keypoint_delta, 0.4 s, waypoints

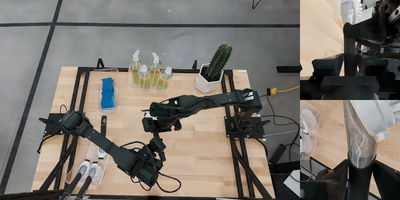R 31 855 214, -44 87 -23, 86 48 16, 27. L 47 849 167, 62 48 62, 45 -86 22, 28. Camera 1039, 1 92 40, 100 -1 0

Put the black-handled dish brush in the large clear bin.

R500500500482490497518510503 L500501500488524494513477506
